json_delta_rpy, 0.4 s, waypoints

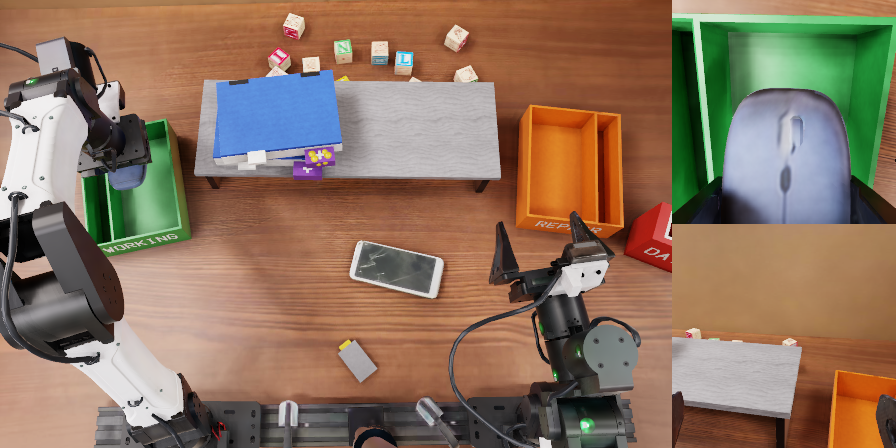R 244 -227 203, 99 13 -1, 13 -99 -1, 95. L 397 361 102, 17 3 -98, 21 -98 1, 58. Camera 24 27 902, 31 1 -95, -2 -100 -2

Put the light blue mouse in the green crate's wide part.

{"right": {"position": {"x": 0.0, "y": 0.0, "z": 0.2}}, "left": {"position": {"x": -4.0, "y": -1.9, "z": -38.0}, "rotation": {"roll": -0.9, "pitch": 2.5, "yaw": -0.7}, "grip": 0.56}}
